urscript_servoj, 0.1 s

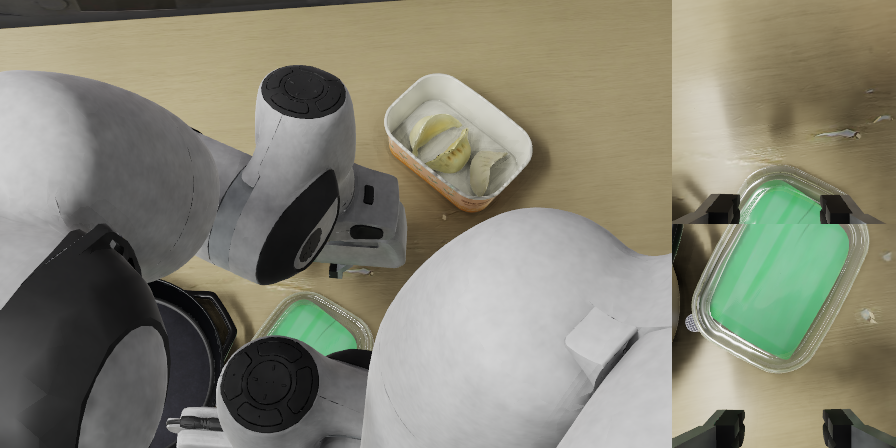R joints 21 13 19 -160 -30 171 124, 244 41 64, 0 0 -100, -17 -99 0, 44. L joints -6 26 -19 -132 12 148 22, 440 4 65, -15 2 -99, -18 -98 0, 43. Camera 85 11 962, 41 -4 -91, -10 -100 0
servoj([0.3689, 0.2301, 0.3233, -2.7969, -0.5242, 2.9913, 2.1660]) # right
rq_move(111) # right
servoj([-0.1008, 0.4600, -0.3288, -2.2991, 0.2035, 2.5777, 0.3847]) # left
rq_move(114) # left

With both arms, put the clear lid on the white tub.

servoj([0.5118, 0.3407, 0.1491, -2.7394, -0.6667, 3.0563, 2.2811]) # right
rq_move(107) # right
servoj([-0.1236, 0.5308, -0.2923, -2.2766, 0.2388, 2.6266, 0.3657]) # left
rq_move(108) # left
